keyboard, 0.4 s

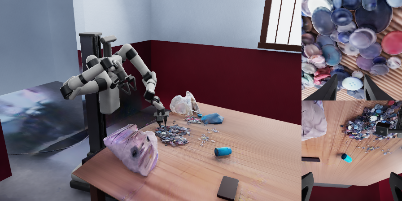R -115 501 1539, 53 83 -19, 32 2 95, 89. L 84 798 1676, 14 99 1, -98 13 13, 31. Camera 811, 0 34 94, 100 0 0

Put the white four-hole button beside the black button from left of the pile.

L> a3 w2 e3 j1 x1
